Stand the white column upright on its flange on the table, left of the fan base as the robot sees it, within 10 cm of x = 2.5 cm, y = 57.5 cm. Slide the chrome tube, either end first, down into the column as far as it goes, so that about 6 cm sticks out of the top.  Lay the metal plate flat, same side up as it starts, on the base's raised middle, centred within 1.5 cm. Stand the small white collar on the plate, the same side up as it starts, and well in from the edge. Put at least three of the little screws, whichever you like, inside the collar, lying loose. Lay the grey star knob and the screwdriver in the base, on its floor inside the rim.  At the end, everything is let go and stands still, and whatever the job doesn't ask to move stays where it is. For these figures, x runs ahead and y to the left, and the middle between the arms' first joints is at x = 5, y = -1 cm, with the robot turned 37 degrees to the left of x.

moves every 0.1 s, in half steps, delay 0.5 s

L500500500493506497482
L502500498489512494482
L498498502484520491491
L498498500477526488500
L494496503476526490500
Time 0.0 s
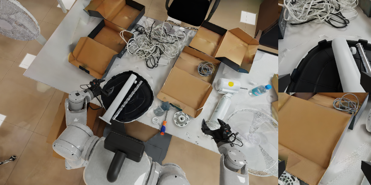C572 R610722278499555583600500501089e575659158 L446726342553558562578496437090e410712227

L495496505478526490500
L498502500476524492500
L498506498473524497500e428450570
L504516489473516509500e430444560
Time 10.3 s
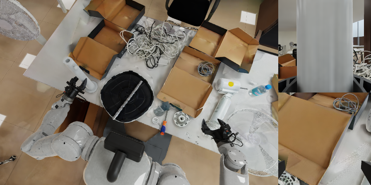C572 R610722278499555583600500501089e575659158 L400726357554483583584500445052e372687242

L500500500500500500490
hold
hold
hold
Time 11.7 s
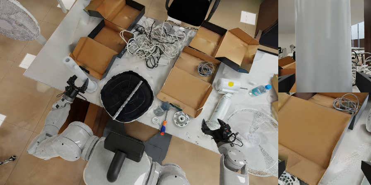C572 R610722278499555583600500501089e575659158 L400726358554482582584501445079e375691240

L482504436492500503500
L501504431489500506500e504476422
L512504433489500506500e512482424
L527500448487498506500
L554502460483500509500
L566500461483502509500
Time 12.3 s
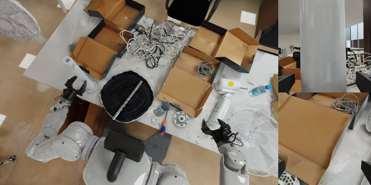C572 R610722278499555583600500501089e575659158 L397726351554483583584501445079e375689235

L546500471489502506500
L547502479487500508470e504478469
L562508484482500512470e504474469
L574502480482502512483
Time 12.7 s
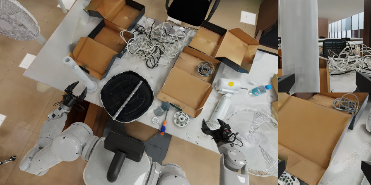C572 R610722278499555583600500501089e575659158 L403727340554495584584501446079e375683223

L546500485487500508500
L546504498485500509500
L560514507480500512500
L571506507482504512500
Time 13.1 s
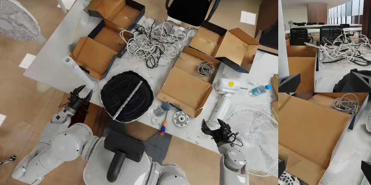C572 R610722278499555583600500501089e575659158 L414728336554508584584500445052e375677216

L569510512480504514500
L570512517478502514500
L570504517482502512500
L571504519484502511500
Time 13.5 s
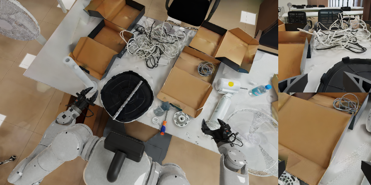C572 R610722278499555583600500501089e575659158 L425731335552524582584500446050e374674215

L573508521482502513500
L569502522482504512500e490532579
L571498523484504511500e500538587
L574504525482502513500
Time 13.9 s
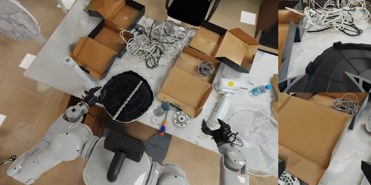C572 R610722278499555583600500501089e575659158 L438736337549543576584499446050e372676223

L572500525484502511500
L573494529485502509500
L573502529482502512500
L571498530483502509500e565560588
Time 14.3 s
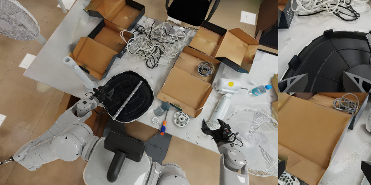C572 R610722278499555583600500501089e575659158 L450740340543560567584500446050e372683236

L573496533485500509500e567544597
L571504530482500513500
L572500527484502511500
L567498530484502511500e555482620
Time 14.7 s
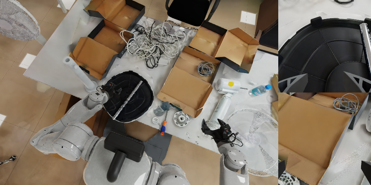C572 R610722278499555583600500501089e575659158 L463745343536575555584500445050e379695253

L564504529482502513500e563478610
L559500532486500513500
L541494523493500507500
L535498514492502503500e533478549
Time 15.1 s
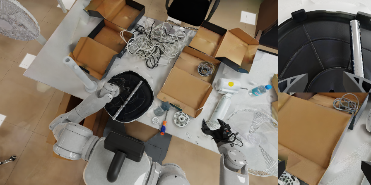C572 R610722278499555583600500501089e575659158 L476748346529585543584499446050e393702272

L530504511489502506500e530470551
L526498518493500507500
L525498516495500505500
L522502508495500505500e522476532
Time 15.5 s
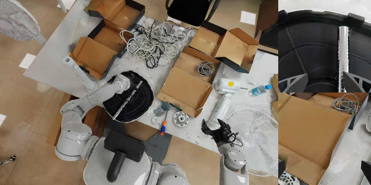C572 R610722278499555583600500501089e575659158 L487750350521592533584500446050e404699290

L516500507496500503500e512468534
L510496510498500502500
L506498509496500503500
L511500504e508474523
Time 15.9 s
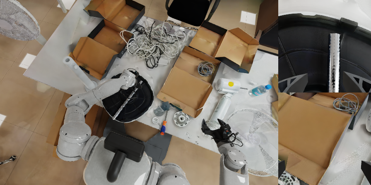C572 R610722278499555583600500501089e575659158 L492751352518595526584499445050e410696297

L509500504498500502500e505468528
L504498509499500504500
L503498508
L502498502
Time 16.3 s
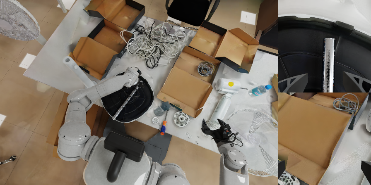C572 R610722278499555583600500501089e575659158 L495752353516596523584499446050e413692302

Le498484511
Le498484511
L497496505
hold
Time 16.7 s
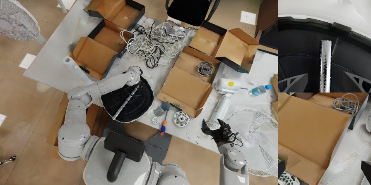C572 R610722278499555583600500501089e575659158 L497752353515597522584499446050e415688305

hold
hold
hold
hold
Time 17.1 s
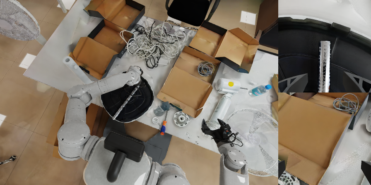C572 R610722278499555583600500501089e575659158 L497752353515597522584499446050e415687306

hold
hold
L507530505
L510554508500504500500
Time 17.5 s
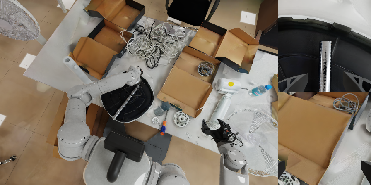C572 R610722278499555583600500501089e575659158 L496752353514597521584500446050e415687306

L507564503
L502540502e512492508
L502532502e508486513
L501526514
L500528510
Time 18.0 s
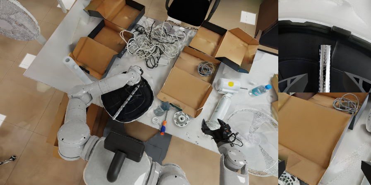C572 R610722278499555583600500501089e575659158 L498757355515596522583499444050e416687306

L503524506
L503522504
L502518502
L500514500
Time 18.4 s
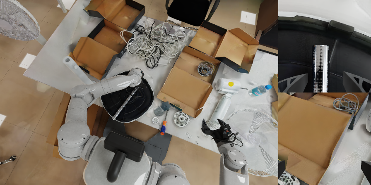C572 R610722278499555583600500501089e575659158 L499764355515597521583499444050e418688307

L500514502
L500514502
L500512500
L500512500
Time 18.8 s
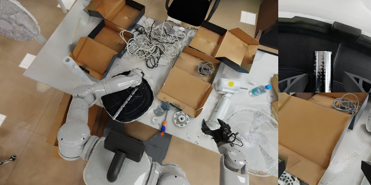C572 R610722278499555583600500501089e575659158 L500768356515597521583499444050e420688307

L498510500
L498506500500500502460
L498504500500500502460
L500502500500500502465
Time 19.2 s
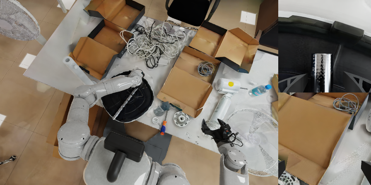C572 R610722278499555583600500501089e575659158 L500770357515597521583499444050e421689307

L498502500500500500479
L498502500500500500479
L498502500500500502479
hold
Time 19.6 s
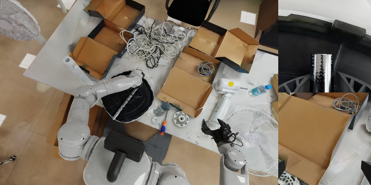C572 R610722278499555583600500501089e575659158 L500771357515597521583500444022e421689306

hold
hold
hold
L500464500502500498490
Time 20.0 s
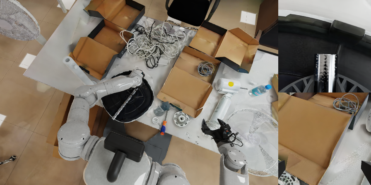C572 R610722278499555583600500501089e575659158 L500771357515597521583500444022e422689306

L500428500505500495490
L499392506509500492490
L494378509510500490490
L478374514516500485490
L462380517517500483490
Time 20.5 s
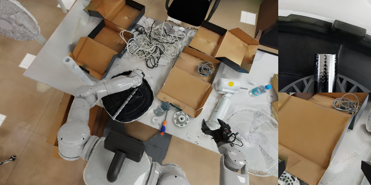C572 R610722278499555583600500501089e575659158 L499770356514597521583500444022e420688307

L446386518517500481490
L442388519516498479490
L436392518517498481490
L436394516517498481490
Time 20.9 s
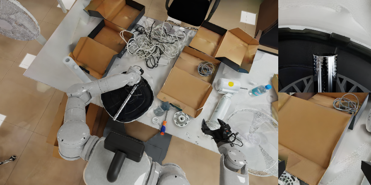C572 R610722278499555583600500501089e575659158 L498747357521594528583498444022e410683307

L434394518519498480490
L434394518519498480490
L434394516519498480490
L434394516519496482490e435432433
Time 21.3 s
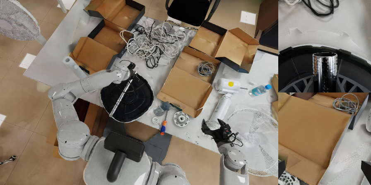C572 R610722278499555583600500501089e575659158 L487724360534586538582492443022e392673302

L432394517517496483490e444422427
L434398514515498483490
L430400515517498485490
L432396515517498483490
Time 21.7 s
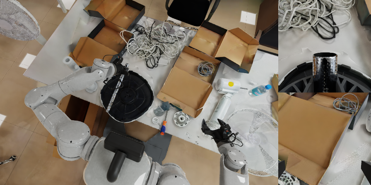C572 R610722278499555583600500501089e575659158 L476702363548574548581485443022e376660291

L432398515517496485490
L430392519519494482490e505396420
L434390516517496481490e510408425
L430402517516496485490
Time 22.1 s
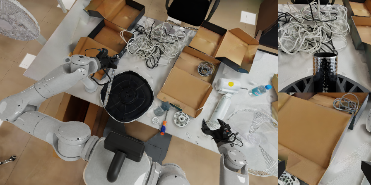C572 R610722278499555583600500501089e575659158 L464680366558559556578479441022e366643276

L434396516517496483490
L436388516519496480490
L438386516518498478490e510474466
L438386516518498478490e509474474
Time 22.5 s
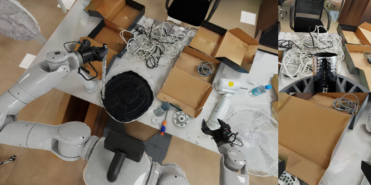C572 R610722278499555583600500501089e575659158 L451658369565544563575475439022e364626261

L434394516517496483490
L437392514517498481490
L439388513516498479490
L441388513518498478490e503496504
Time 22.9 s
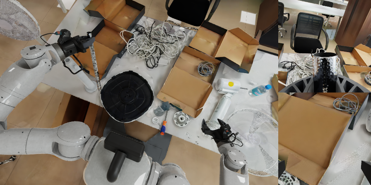C572 R610722278499555583600500501089e575659158 L439637371570526567572471437022e365620252

L443388513518498478490e503492508
L440394515516498479490
L439394513516500479490
L437394512516498479490
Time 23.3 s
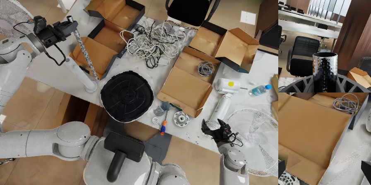C572 R610722278499555583600500501089e575659158 L425616375571509570569469435022e366618250

L436424508512498486490
L437456501508500490490
L437470501507500493490
L456478502503500495490e504494511
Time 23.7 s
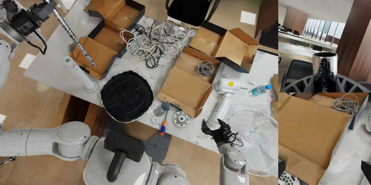C572 R610722278499555583600500501089e575659158 L413594377570489571564466431022e366619252

L462488501e505490507
L463496499
L463498499
L471498497
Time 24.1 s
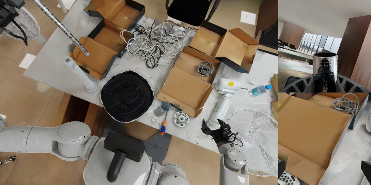C572 R610722278499555583600500501089e575659158 L400582378568479570562466429022e366620256

L477498498
L482498499
L487496498
L489496498
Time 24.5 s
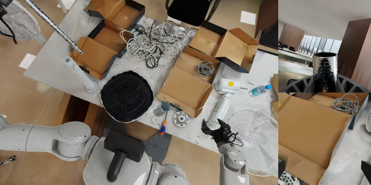C572 R610722278499555583600500501089e575659158 L392581378568478570562465429022e366620258

L491496498
L492496499
L491496498
L491498498
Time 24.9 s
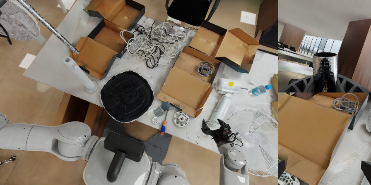C572 R610722278499555583600500501089e575659158 L388581378568478570562465430022e366620259

L496498499
hold
L502496498
L502496498
